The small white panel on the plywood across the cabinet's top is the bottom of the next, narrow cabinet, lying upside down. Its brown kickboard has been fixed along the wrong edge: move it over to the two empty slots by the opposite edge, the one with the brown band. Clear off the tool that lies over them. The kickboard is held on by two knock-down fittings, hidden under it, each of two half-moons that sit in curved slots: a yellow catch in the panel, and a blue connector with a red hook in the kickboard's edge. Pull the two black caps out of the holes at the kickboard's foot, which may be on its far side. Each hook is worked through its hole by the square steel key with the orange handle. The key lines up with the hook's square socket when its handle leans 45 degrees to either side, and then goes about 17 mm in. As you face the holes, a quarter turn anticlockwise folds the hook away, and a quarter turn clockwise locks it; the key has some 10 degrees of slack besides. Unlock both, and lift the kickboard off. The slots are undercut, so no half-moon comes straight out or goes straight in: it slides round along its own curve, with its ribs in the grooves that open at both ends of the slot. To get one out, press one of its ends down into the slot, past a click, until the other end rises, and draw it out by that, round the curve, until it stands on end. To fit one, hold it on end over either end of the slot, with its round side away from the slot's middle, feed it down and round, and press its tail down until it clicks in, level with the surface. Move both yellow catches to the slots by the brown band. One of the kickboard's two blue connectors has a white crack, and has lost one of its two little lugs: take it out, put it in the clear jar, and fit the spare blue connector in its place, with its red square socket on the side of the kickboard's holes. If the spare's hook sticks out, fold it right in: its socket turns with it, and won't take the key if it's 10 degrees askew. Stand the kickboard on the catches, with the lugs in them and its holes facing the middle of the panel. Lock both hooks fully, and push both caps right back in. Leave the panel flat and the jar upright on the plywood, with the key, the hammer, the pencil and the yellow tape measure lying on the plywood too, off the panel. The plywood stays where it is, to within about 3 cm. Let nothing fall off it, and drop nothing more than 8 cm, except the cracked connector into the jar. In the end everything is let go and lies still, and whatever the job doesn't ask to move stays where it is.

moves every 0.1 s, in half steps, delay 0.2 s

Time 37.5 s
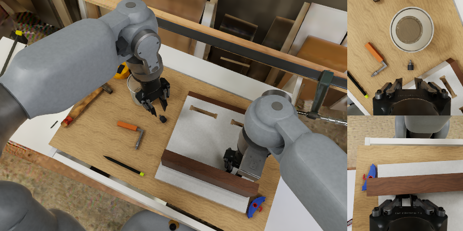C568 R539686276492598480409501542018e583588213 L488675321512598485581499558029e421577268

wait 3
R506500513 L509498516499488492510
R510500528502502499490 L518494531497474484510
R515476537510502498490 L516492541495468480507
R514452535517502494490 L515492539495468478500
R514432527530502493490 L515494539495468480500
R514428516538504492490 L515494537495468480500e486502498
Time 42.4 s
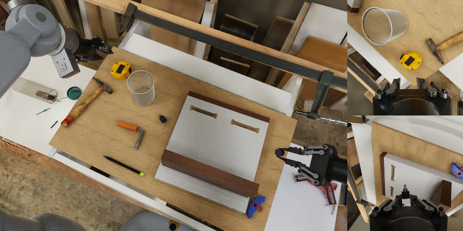C568 R564661287448576539482534408018e603605167 L449667364525589537412537470038e410574250

R511548504482474475490e463440578 L473508459474478490500e456516509
R512550503481478473490 L486506458474480485500
R514552502481478473490 L488508459472480486500
R510548502481476473490 L488512459472480486500e450524516
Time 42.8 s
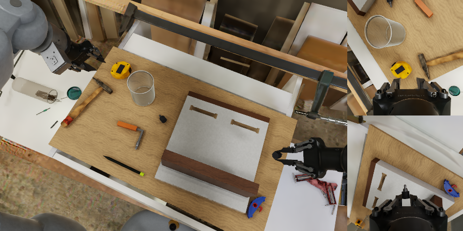C568 R567671286457588520504524403018e597595181 L444668355528593523422536449038e406575250

R508548503482476475490e452462583 L491516460473482484500e427534517
R506550504482474475490e445464584 L502514460473484479500
R512560501480476474490 L504514459472484482500
R512568501480478476490 L502518460472484482500e439540516
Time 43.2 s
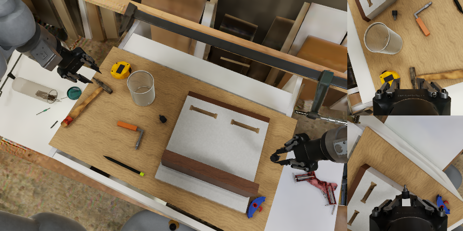C568 R569680286472596502524509403018e591589196 L443671346537593508434532432038e397580253

R503562503490486487490 L504522459471484480500e429548517
R497554503497494497490e482496532 L512520459472486477500
R497532499e485494515 L512520459473486479500
R500514496 L512524458472486477500
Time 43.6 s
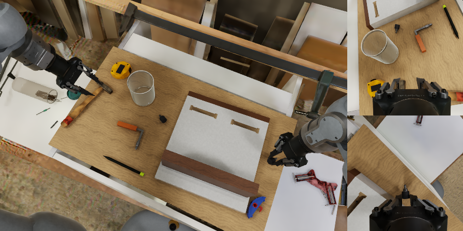C568 R571692287482598493534499406018e585587207 L444674338549587494447525419038e387586256

R499504498 L513526457472488477500e456538509
R499504498 L515526456472488477500e455540507
R499504498 L520524461475488478500
L516522467478490481500
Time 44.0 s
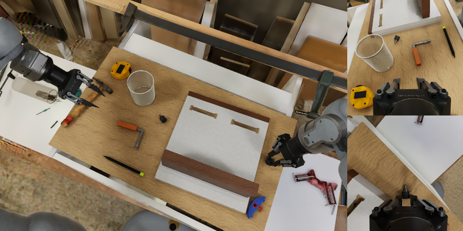C568 R571693287483598492534498406018e584587208 L446679330564575484459515410038e380592257

R499504498 L513518470482494484500
R499504498 L505510482491496491500
R499504498 L505508487493498494500
L510506487492496493500
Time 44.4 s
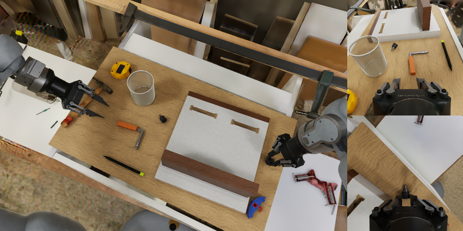C568 R571693287483598492534498406018e584587208 L448682325572566479465508407038e376597258

L509510485490496492500
L508510488492496493500
L508510488492498493500
L508508488492498493500
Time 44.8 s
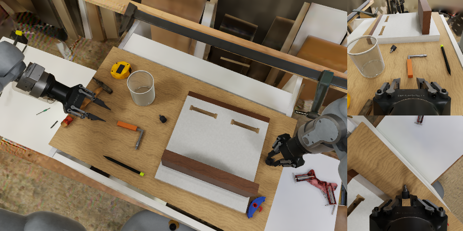C568 R571693287483598492534498406018e584587208 L450683323576561477468505405038e374599258

L506508489493498494500
L503504492
L503502497
hold
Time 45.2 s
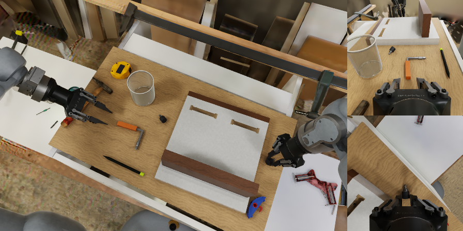C568 R571693287483598492534498406018e584587208 L450684321578557476469502405038e373601259

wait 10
R499504498499500498514 L520514495500500500491
R499504498499500498513 L539528489500500500491
R499502498500500500511 L543530483500500500493
L539526485
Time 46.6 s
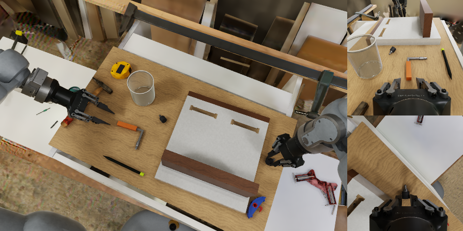C568 R571694286483598491534497406027e584587208 L454687320579557477470503405031e373601260

R503480503 L526518489
R504466505 L516512491
R505460506 L509508496
R501474506 L505506498
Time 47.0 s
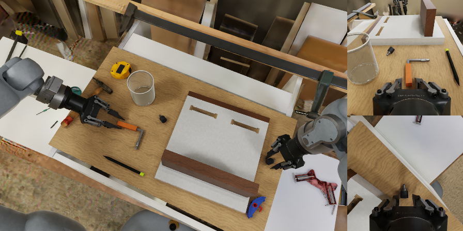C568 R571691286483598491534497406029e583586208 L460691318579557477470503405029e374601262

R500480504 L501502497500502500471
R501480502 L499500498500500500471
R502478504 L500500500500500500480
R502480504e487490499 L500500500500500500487
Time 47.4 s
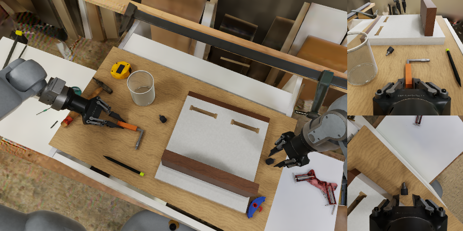C568 R572687286483598491534497406029e583586207 L461692318579557477470503405014e374601262

R502480504e487490499 L498500501500500500487
R503482503 L498500501500500500487
R503484503
R501490502
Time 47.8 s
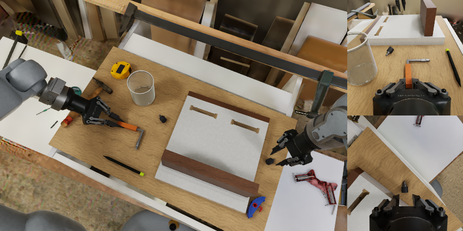C568 R572684287483598492534498406029e581585207 L461692318579557477470503405014e374601262

R501494502
R498496501
R498496501
R498496501
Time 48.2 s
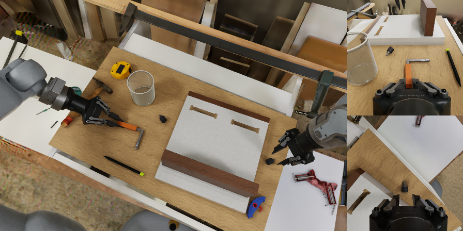C568 R572683287483598492534498406029e581584206 L461692318579557477470503405014e374601262

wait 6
R506470493502512504500 L503470501
R510442489501524508500 L504440500499500503490
R517446490503530507500 L515424509499498507490
R517466490503528507500e487486466 L522428510497496512490
R514480487503524507500e482484471 L522438510495496513490
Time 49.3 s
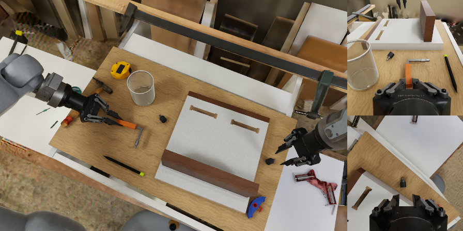C568 R573675286478598495522500402029e581583201 L462683318578558476470500404014e376597260

R518482486502524505500 L530442508497496517490
R515482485501526508500 L538444507496496521490
R514482487501526508500 L542444505496498520490
R515480485501528508500e486488469 L552464499497498523490
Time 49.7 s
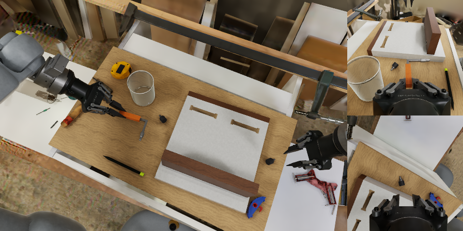C568 R575670284473596502504503400029e579581195 L468670319571566476474493404014e385589258

R514476483502530510500e480486465 L563480494500498529490
R516484486502524505500 L553486492502502523490
R514482487502524505500 L550492489504504524490e557474501
R515476485502532510500 L559492485507504530490e570470495
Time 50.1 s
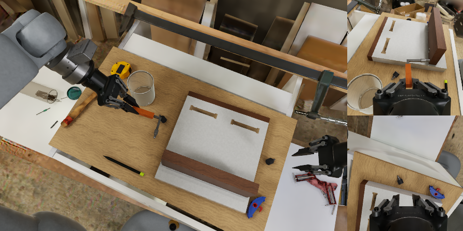C568 R577665281468594509485504401029e577579188 L479665318559577476476488404014e400580257

R514482487503522507500 L548490485506506519490
R514484487503522507500 L543496487508508518490
R513478485502532510500e484494463 L548502485512508527490
R518470481503538512500e478492455 L562502477517514532490
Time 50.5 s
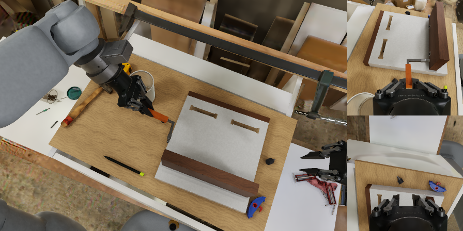C568 R579661279465592516468504405029e576579181 L487664316545586477476487404014e412575256

R520472480503536512500 L556508479518514529490e559488500
R514486487502522505500 L532508488510508517490e510502517
R512488488502520505500 L533508485508510512490
R510486487501522508500 L529514487509510516490
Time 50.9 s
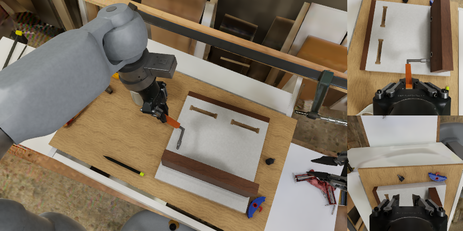C568 R581655276463589526447504415029e573578174 L497665312526595484470492405014e425571254

R512482488501522508500 L536514482510510517490e532498508
R507492492502514504500 L519508494507504510490e500506520
R508494494502510504500 L514510492503504503490
R507494492500512504500 L508514494503504503490
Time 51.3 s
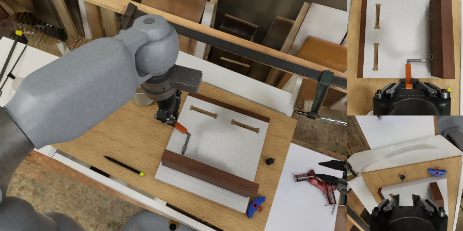C568 R583652275464587532437502423029e571578169 L502668309515598488466494406014e429571256

R507494492500512504500 L507518490502504505490
R506494495502510504500 L507516490502502505490e499504512
R506496495501510502500 L505514491e495504513
R506496495501510502500 L507514490502502504490
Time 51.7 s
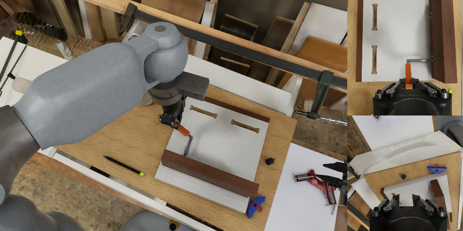C568 R584650274464586535431501428029e570578166 L503671308512599490464495407014e430572257

R506496493502510504500 L505514491
R505498496499506503500 L506510493
R503500497 L503504497
Re508506494
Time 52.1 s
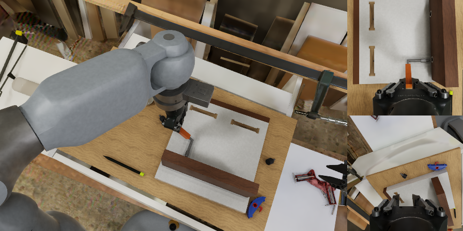C568 R584649273464585538427500432029e569578164 L504673307511599490464495407014e430572258

Re510506493 Le494502507
Le494502507
hold
hold
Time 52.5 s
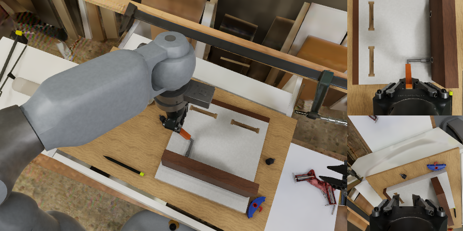C568 R584649273464586537427499432029e570579164 L505673307511599490464495407014e430572259

hold
L502500499503502503490
L505500496504504505490
L501500488
L495500485
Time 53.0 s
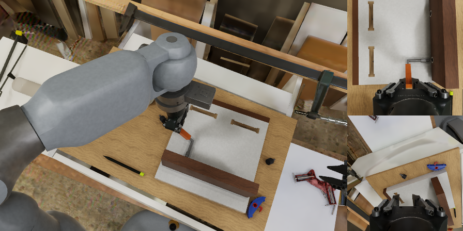C568 R585649273464586537427499432029e570579164 L505673306509599491462496407014e430572258

L493498484
L493498485
L495500489
L497500488
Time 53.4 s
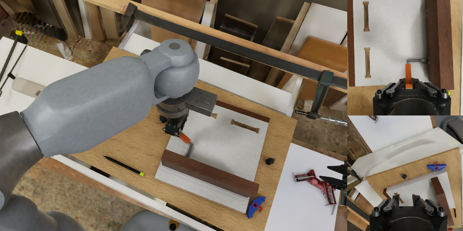C568 R585649273464586537427499432029e570579164 L504673303509599492462496408014e430572257

L496498486
L494498487
L496500491
hold
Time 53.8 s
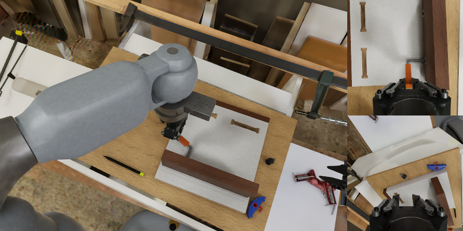C568 R585649273464586537427499432029e570579164 L503673301509599492462496408014e428571255

hold
hold
L499500498500500500514
L499500498500500500509
L500500500500500500507
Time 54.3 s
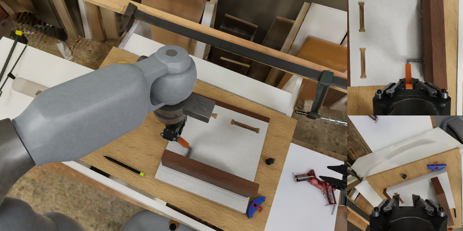C568 R585649273464586537427499432029e570579164 L503673301509599492462496408014e428571255

hold
hold
hold
L501500502493498485500
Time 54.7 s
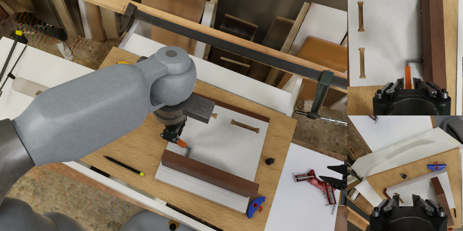C568 R585649273464586537427499432029e570579164 L503673301509599492462496408022e425572256

L501502502487498471500
L495506502483496466500
L495508498481498467500
L496506500483498466500e426532525
L496506500483496466500e427536524
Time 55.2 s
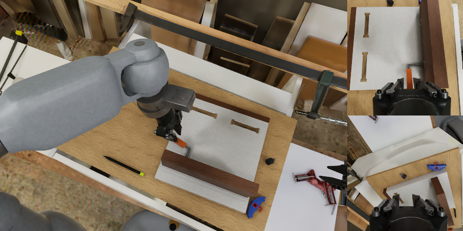C568 R585649273464586537427499432029e570579164 L504673301531593482462495408022e412577261

L494506501483496466500
L496508500481498467500
L497506499481498467500
L497506499483496466500
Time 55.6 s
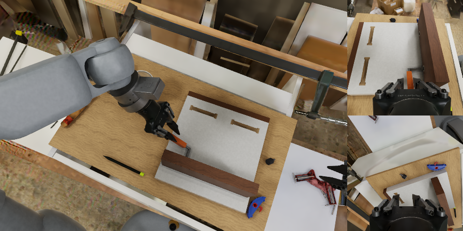C568 R585649273464586537427499432029e570579164 L503673302554580472462493408022e396586267

L496506500483496466500
L495508498481498467500
L496508500481498467500
L498506501483496466500
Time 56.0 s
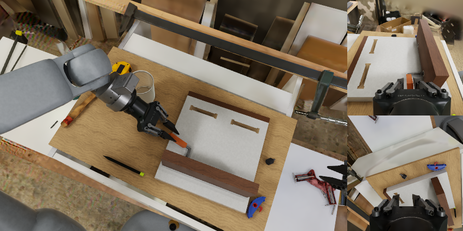C568 R585649273464586537427499432029e570579164 L503673302572560464462491408022e383599272

L498504501483496466500
L497506499481498467500
L496506500481498467500
L495506504483496466500
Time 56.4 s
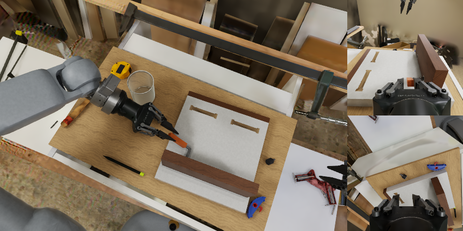C568 R585649273464586537427499432029e570579164 L502673302584536460461489409022e374613277

L497506503489498481478
L498506501496500495478
L501498502500500500486
L500498500500500500487
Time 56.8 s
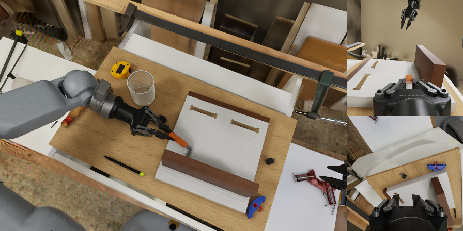C568 R585649273464586537427499432029e570579164 L502674302589520459461488409014e370623280

L500498500500500500487
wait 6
L511488495506500513490
L521478488512502527490
L530472484518504531490
L534472483517502532490
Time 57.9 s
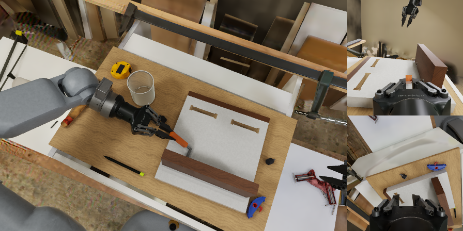C568 R585649273464586537427499432029e570579164 L503673302586531460462487408014e373616278

L536478482517502532490
L538484483518502531490
L540490482517502532490
L538494483517502532490
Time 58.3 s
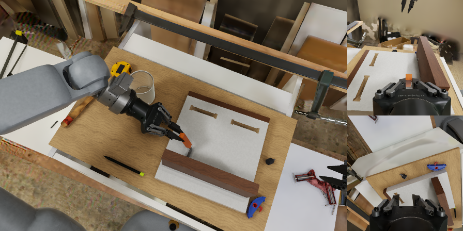C568 R585649273464586537427499432029e570579164 L510669299576554464464489407014e384599274

L538500483517502532490
L538504483517500532490
L538510483518500531490
L537514484518502531490
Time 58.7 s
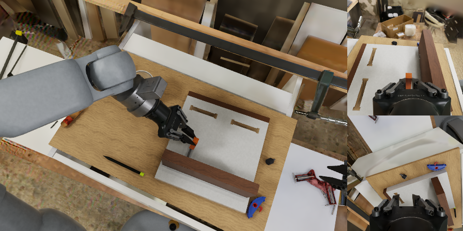C568 R585649273464586537427499432029e570579164 L517669296560574471466491406014e401584269

L533518485517502532490
L530520489513500529490
L521514493508500518490e568478476
L516514493507502515490e557484481
